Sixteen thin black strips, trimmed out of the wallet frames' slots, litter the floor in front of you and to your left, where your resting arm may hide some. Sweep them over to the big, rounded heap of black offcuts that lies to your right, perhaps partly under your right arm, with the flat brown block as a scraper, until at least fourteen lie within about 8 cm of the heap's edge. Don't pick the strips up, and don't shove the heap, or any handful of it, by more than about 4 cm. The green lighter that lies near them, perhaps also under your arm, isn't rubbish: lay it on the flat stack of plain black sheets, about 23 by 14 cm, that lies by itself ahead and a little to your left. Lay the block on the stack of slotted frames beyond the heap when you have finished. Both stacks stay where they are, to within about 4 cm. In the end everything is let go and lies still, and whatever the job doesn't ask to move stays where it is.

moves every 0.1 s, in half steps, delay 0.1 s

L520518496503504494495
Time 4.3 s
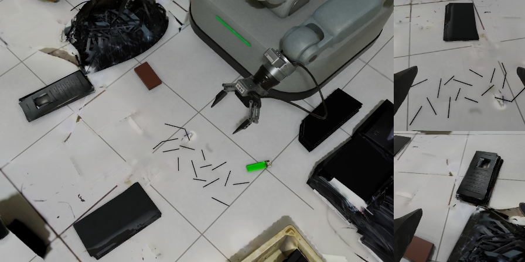C562 R432764498458558431416503554102e511670609 L522763396433558453443501582102e646687476

L538536494505508488495
L552548490505510486490
L552548490505512486493e526484456
L553550489506510484490e523484453
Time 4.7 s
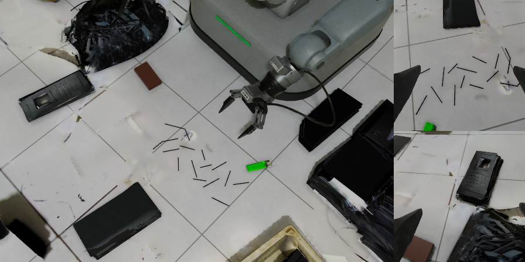C562 R432764498458558431416503554102e511670609 L529769395435564459448502586094e648685471

L550548489506510484493
L551548492506510487489
L552548490506510487492
L553548489506510484490
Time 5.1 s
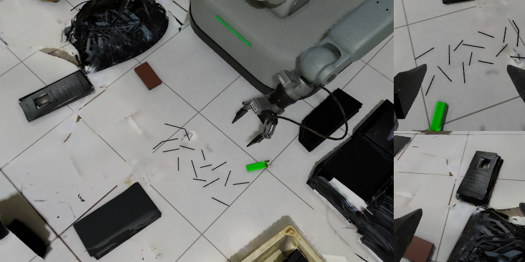C562 R432764498458558431416503554102e511670609 L538779394439572468455502589083e652683463

L552546487506510484493
L549546488505510486490
L549546488505510486492
L550546489506510487490
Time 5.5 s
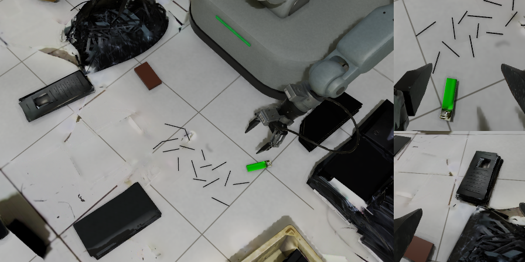C562 R432764498458558431416503554102e511670609 L550789392445580477464502593071e654680454

L550546486506510487493
L531528490502506491495
L524524492501506493492
L528528496504506493493
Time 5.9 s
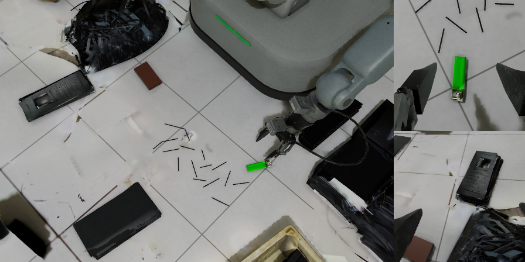C562 R432764498458558431416503554102e511670609 L557796391450585482469502595063e655680448

L531528493505506491495
L517516496503504494500
L512512495501504496494
L514516499501504496494
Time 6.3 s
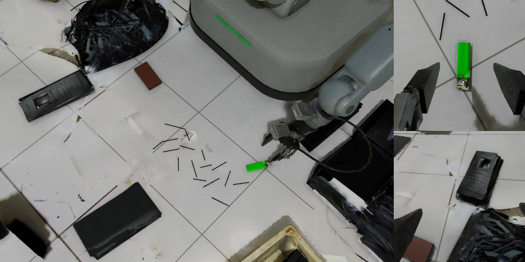C562 R432764498458558431416503554102e511670609 L561800390453587486472501596057e655679444

L515516495501504496500
L511512499
L510510495503502497500
L511512499
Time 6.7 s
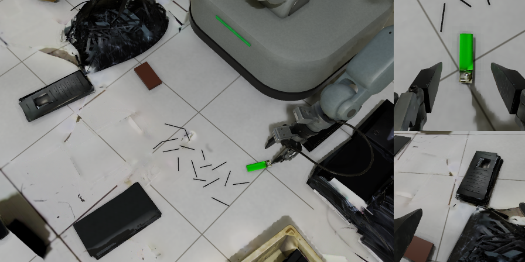C562 R432764498458558431416503554102e511670609 L564802389455588487474501597054e655679442

L510510495500502497500
L508510500501504496500
L504504498
hold
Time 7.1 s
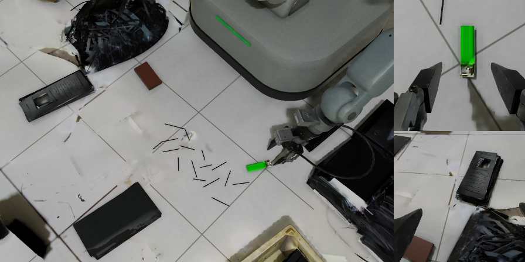C562 R432764498458558431416503554102e511670609 L566804389457589489476500597054e654680440

hold
hold
L487528499
L473554500
L466564502500500503493
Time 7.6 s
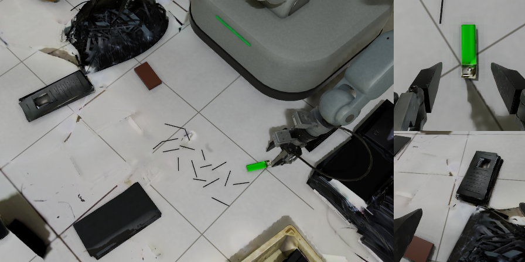C562 R432764498458558431416503554102e511670609 L564809389457590489476500597054e652683439

L467566500500500503493
L477552498500498500495
L483534495
L490516496500500500460
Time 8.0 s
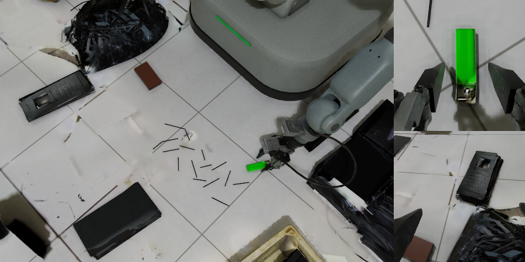C562 R432764498458558431416503554102e511670609 L559819388456589489476500597048e646691439

L496506499500500500460
L499500501500500500465
L499500501500500500479
L499500501500500500479
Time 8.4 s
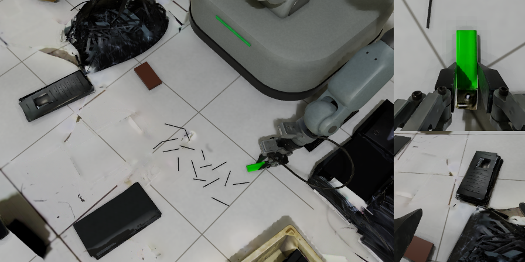C562 R432764498458558431416503554102e511670609 L558820388457589489476500597022e645692438

L499500501500500500479
L489480498
L478458494
L471444487
L471442485
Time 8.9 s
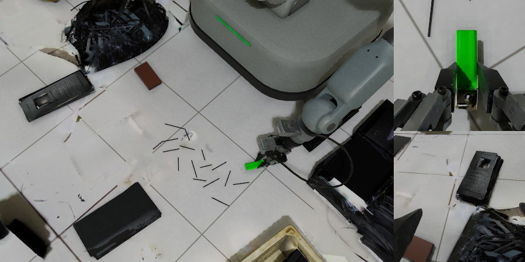C562 R432764498458558431416503554102e511670609 L555814387457590489476500597022e646691438

L481464491
L493486496
hold
hold
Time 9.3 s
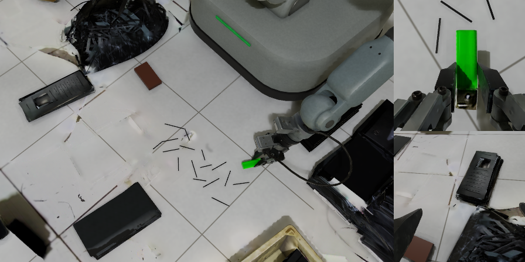C562 R432764498458558431416503554102e511670609 L553810386457589489476500597022e647690437

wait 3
L472498489500498500490
L445498477500496500490
L425496470500494503490
L426498471499494501490
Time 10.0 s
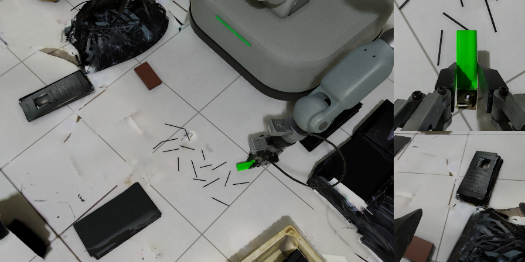C562 R432764498458558431416503554102e511670609 L547809384457590489474500597022e643694435

L428500473499494501490
L429498474
L431498473500494500490e453532471
L429498471500494500490
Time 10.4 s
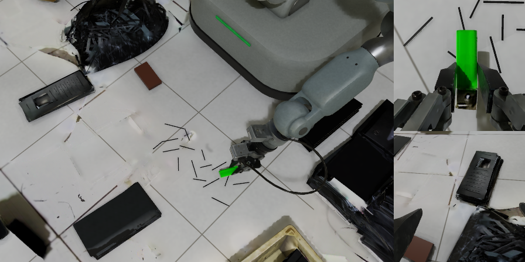C562 R432764498458558431416503554102e511670609 L532809377458589486469500595022e633702432

L426500474499496501490
L429500471499494501490
L431500473
L429498471500494500490
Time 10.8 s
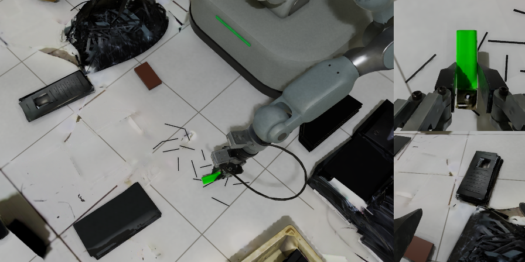C562 R432764498458558431416503554102e511670609 L519809373458589485467500594022e624708428

L429498471500494500490
L429498474500494500490e453500436
L432500471
L436500469497498497490
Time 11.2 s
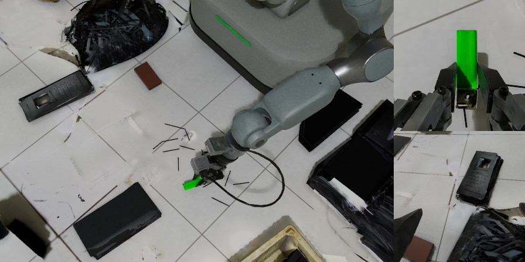C562 R432764498458558431416503554102e511670609 L503808366458589483462499592022e612710418

L433500472
L435500471499496499490
L433500470499494499490
L431500475499496499490
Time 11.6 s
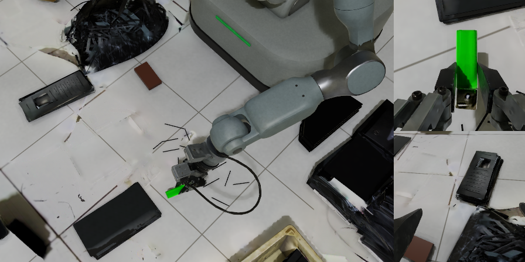C562 R432764498458558431416503554102e511670609 L490808361459589481458500591022e600709408

L431500473499496499490
L433500470499496499490
L433500470500494500490
L433500470500494500490
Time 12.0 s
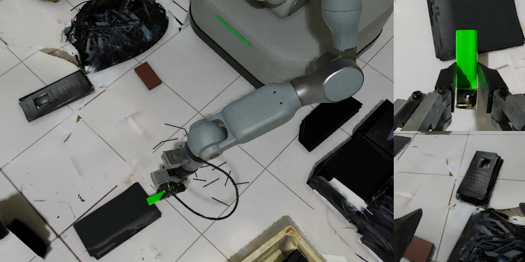C562 R432764498458558431416503554102e511670609 L478808356460589480456500590022e588709403

L433500472499494499490
L435500471499494499490e422484479
L436510472e421478477
L446516470499496499490
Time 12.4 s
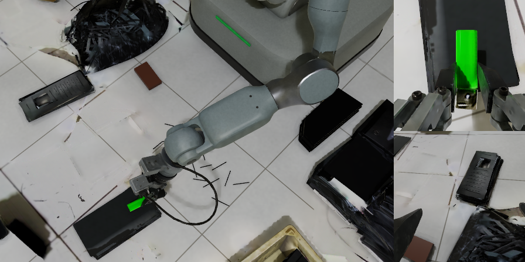C562 R432764498458558431416503554102e511670609 L464808352460589479452499588022e573708401

L465516482
L475518486
L479520487
L480520493e457482491
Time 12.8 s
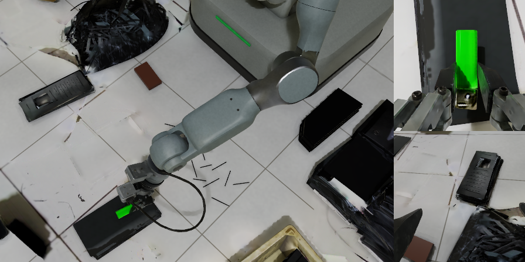C562 R432764498458558431416503554102e511670609 L457812348460589478451499587022e561706400

L484516494e464480489
L489512488
L490510493
L493512496
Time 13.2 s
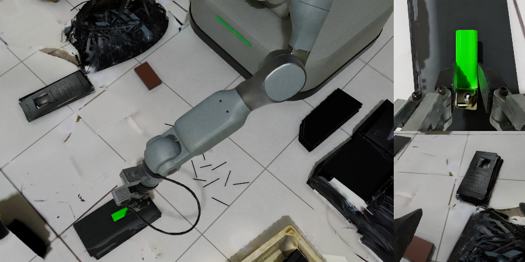C562 R432764498458558431416503554102e511670609 L453815347461589478450499587022e554703399

L497514497
L499514499
L499510499
L499504499499500499525
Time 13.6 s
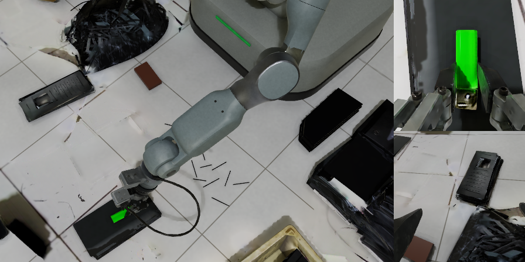C562 R432764498458558431416503554102e511670609 L453818347461589478450500587022e551702400

L499500499499500499525
L497498500499502501522e500494492
L497498500500502500508e500494492
L501498493
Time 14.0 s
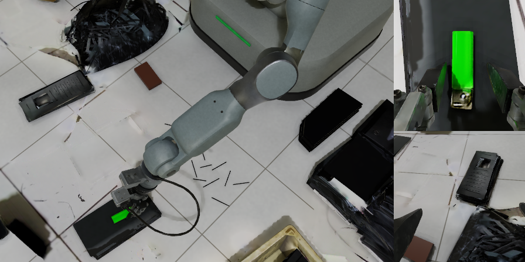C562 R432764498458558431416503554102e511670609 L453818347461589478451499587046e551702400

L497496494
L497498503
hold
hold
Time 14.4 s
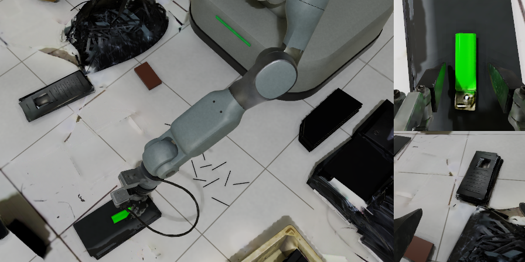C562 R432764498458558431416503554102e511670609 L452817347461589478451500587046e550701400

hold
hold
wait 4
L504472504
L510444509
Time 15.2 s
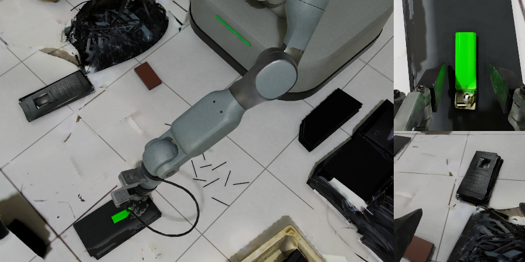C562 R432764498458558431416503554102e511670609 L454816347462590478450501587046e553702399

L503436530500494503500
L496444553502490504500
L494468575504484504500
L498486574506478503500e524522524
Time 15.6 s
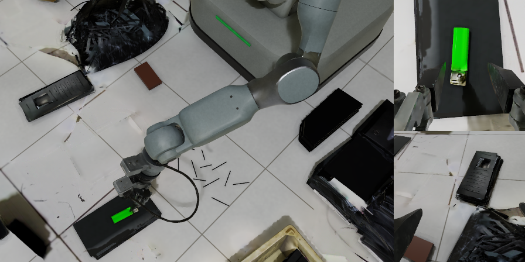C562 R432764498458558431416503554102e511670609 L457806353464590474443501582046e564706400

L499496582507476501505e513520525
L498494577503478500505
L497498581506478503505
L499500582506478503500
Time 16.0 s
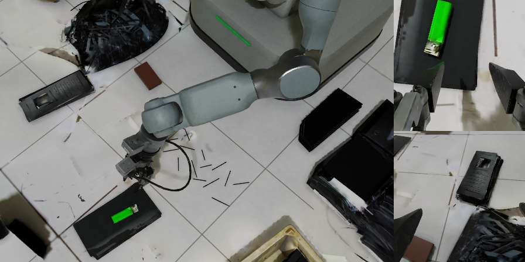C562 R432764498458558431416503554102e511670609 L458806366469591472430499572050e566710406

L501498576506476500500e499514528
L500498578507474501500e495508520
L498494571503478500500
L500498578506478500500
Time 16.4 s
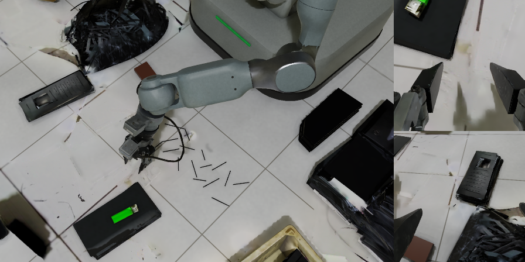C562 R432764498458558431416503554102e511670609 L459805382476592469417497556051e566715414

L501500582507476501506
L503500575506474503506e490510532
L503500578506476500506e486506525
L503498575504478498500
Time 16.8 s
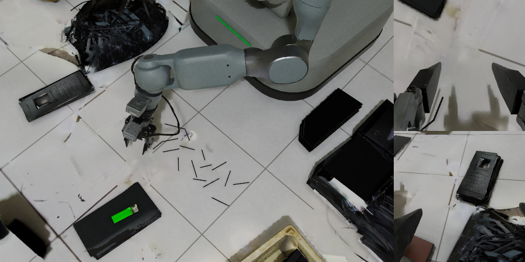C562 R432764498458558431416503554102e511670609 L460805395481593469409495541056e564718422

L499498579504476501500
L504502576506476500500
L505500575506476500500e481502524
L504500573506474500500e480498517
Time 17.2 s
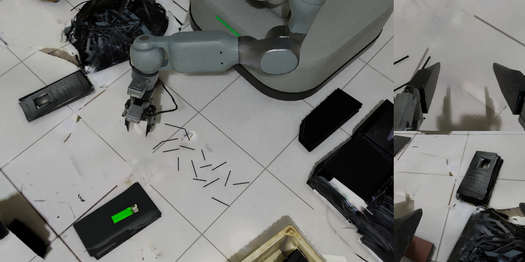C562 R432764498458558431416503554102e511670609 L461805411487594469403495524058e560719430

L502498569504478498505
L501498574506476500505
L507502573506474500505
L504500571504478498500
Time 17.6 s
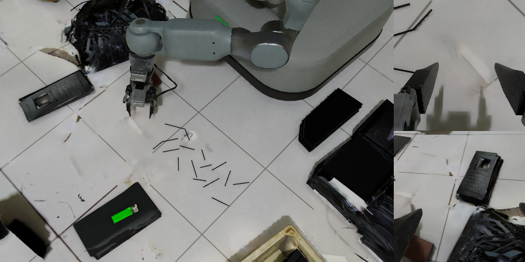C562 R432764498458558431416503554102e511670609 L464806428495596472400495501062e554718432

L499494567501478499500e444468449
L499494564500478500500
L499496558500480500505
L500494551503484506505
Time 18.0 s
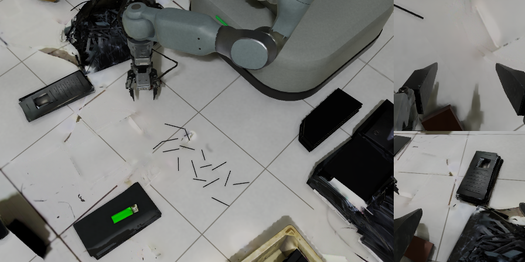C562 R432764498458558431416503554102e511670609 L465806443501597477401497484064e545712424

L495490509496494504500
L501498511
L496498499
L494498497
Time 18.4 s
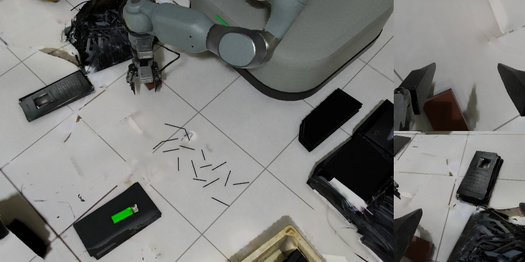C562 R432764498458558431416503554102e511670609 L465805447500597477402495479067e539707419

L496500499
L496498499
hold
hold
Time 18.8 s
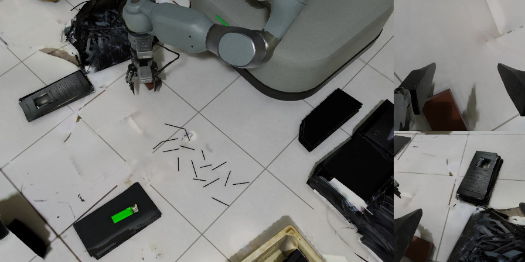C562 R432764498458558431416503554102e511670609 L465805447500597477402495479067e539707419

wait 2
L503500521512492505507
L506500541523482507507
L513502552529478507505
L510500552527480508500
L510500552529480510500
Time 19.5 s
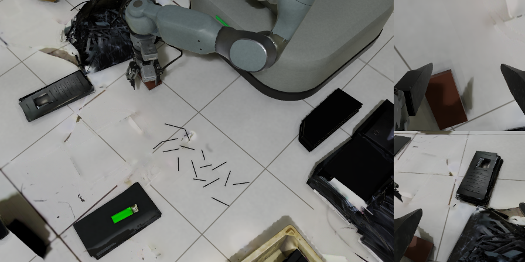C562 R432764498458558431416503554102e511670609 L466804455496600493406494466073e548713421

L510500552530480508500
L509500529517488505500
L506500524514490505500
L504500531517488505500e540520533
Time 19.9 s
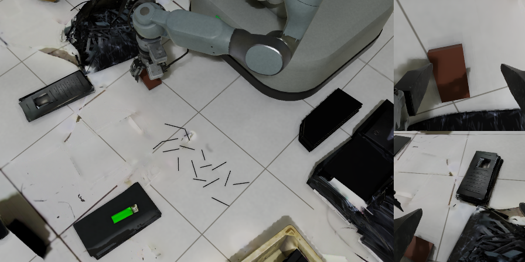C562 R432764498458558431416503554102e511670609 L466804463491599507411495455073e557717425

L509502529517488505500e542522537
L507500522511492502500
L504498517509494502500
L502498515509494502500
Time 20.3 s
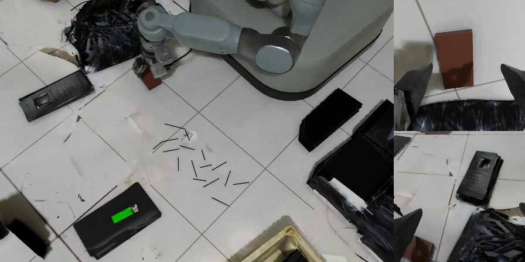C562 R432764498458558431416503554102e511670609 L467804467488598515414497449073e562720430

L507502517509494502500
L505502515509494502500e525510526
L505500515510494504500e526510528
L504498520511492502500
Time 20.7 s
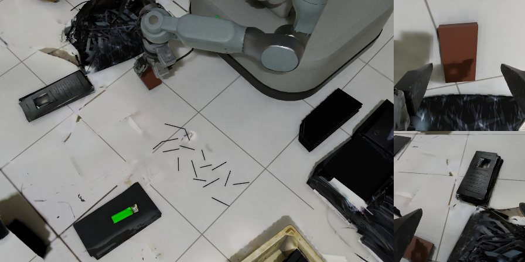C562 R432764498458558431416503554102e511670609 L468805469485597520416498446073e565721433

L502498513507496501500
L502500504
hold
hold
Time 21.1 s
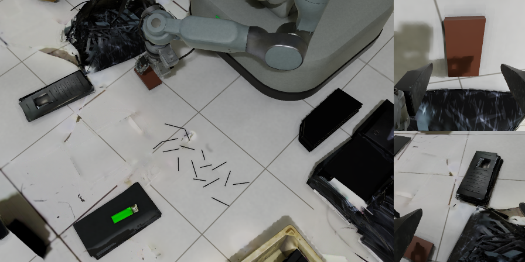C562 R432764498458558431416503554102e511670609 L468804471484596523417500444073e567722435

hold
L494524513
L486550522
L492562527501500499494
L495558520500500497494
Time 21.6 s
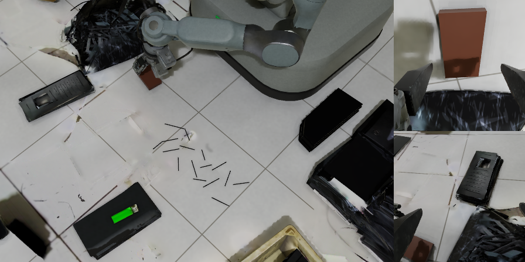C562 R432764498458558431416503554102e511670609 L466810474483596523417499444073e565722438

L499542513500498497494
L500532503
L500528497
L501518499499502499494
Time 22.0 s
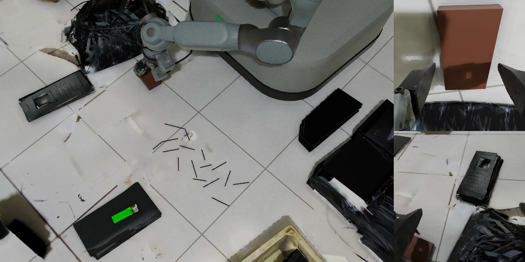C562 R432764498458558431416503554102e511670609 L465818477483596524418500443068e562722440

L500506497499502499494
L499500499500500500488
L499500499500500500488
L500502500500500500488
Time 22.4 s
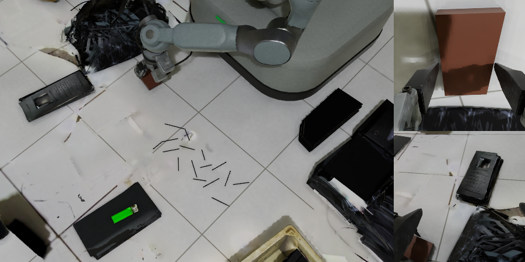C562 R432764498458558431416503554102e511670609 L465819477484596523417500444055e561721439

L500502500500500500488
L500502500500500500488
L500502500500500500494
L501502499500500500494
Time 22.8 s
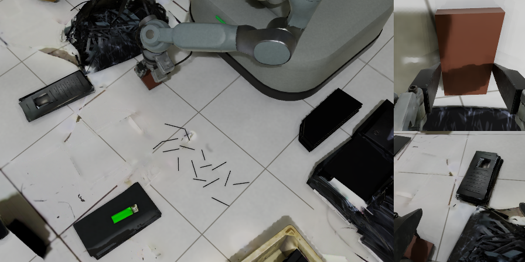C562 R432764498458558431416503554102e511670609 L465819477484596524417500444054e561721438

L504478493500500500494
L508452488500500500504
L501460493
L492482500
